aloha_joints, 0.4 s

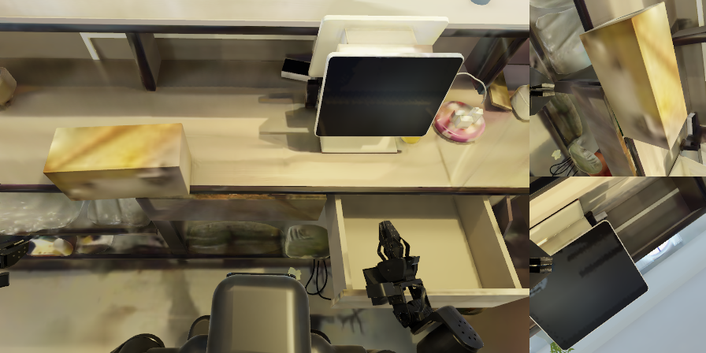R joints 87 -46 -51 -149 0 -7 -27, 332 -333 138, 97 17 18, -5 -58 82, 0. L joints 54 54 98 -122 36 66 -82, 260 534 191, 70 -41 -59, -49 -87 2, 0. Camera -2 2 958, 51 -3 -86, -1 -100 2
[0.942, 0.946, 1.709, -2.127, 0.633, 1.156, -1.428, 0.00, 1.526, -0.799, -0.891, -2.597, -0.005, -0.115, -0.474, 0.00]

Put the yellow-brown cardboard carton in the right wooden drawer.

[0.934, 1.004, 1.648, -2.040, 0.618, 1.045, -1.403, 0.00, 1.243, -1.247, -1.246, -2.660, -0.566, 0.548, -0.094, 0.00]
